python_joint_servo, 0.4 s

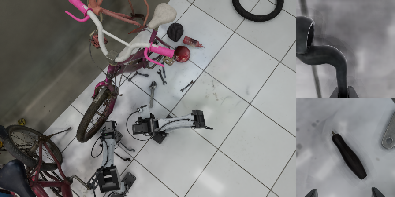R joints 43 44 37 -72 32 75, 151 -210 128, 48 -28 -83, -55 -83 -4, 43. L joints -44 104 64 -49 0 -40, 224 12 30, 1 -1 -100, -8 -100 0, 6. Camera 6 -77 1420, 15 -18 -97, -81 -59 -1
right.servo_j([0.758, 0.776, 0.643, -1.249, 0.563, 1.306])
right.gripper.move(0.043)
left.servo_j([-0.770, 1.820, 1.113, -0.855, -0.002, -0.691])
left.gripper.move(0.006)

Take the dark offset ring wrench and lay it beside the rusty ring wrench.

right.servo_j([0.148, 0.819, 0.634, -1.087, 0.316, 0.774])
right.gripper.move(0.044)
left.servo_j([-0.769, 1.853, 1.094, -0.830, 0.009, -0.677])
left.gripper.move(0.000)
